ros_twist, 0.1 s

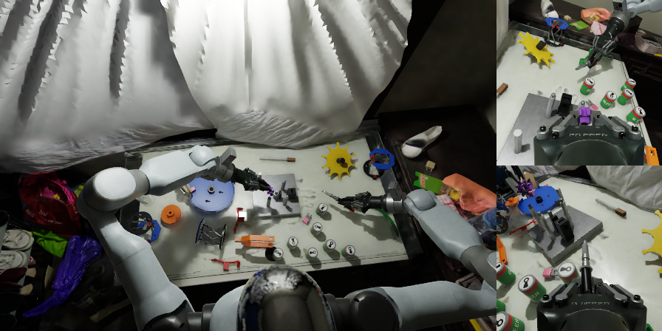R 413 -363 88, 33 71 -63, 77 -58 -26, 17. L 456 -62 190, -13 -80 -59, -95 -7 30, 19. Camera 14 46 1230, 46 -3 -89, -8 -100 0

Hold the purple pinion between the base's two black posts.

right_twist: {linear: {x: 0.043, y: 0.029, z: -0.014}, angular: {x: -0.07, y: -0.30, z: 0.56}}
right_gripper: {position: 0.000}
left_twist: {linear: {x: 0.054, y: -0.085, z: 0.034}, angular: {x: 0.05, y: -0.44, z: 0.04}}
left_gripper: {position: 0.000}
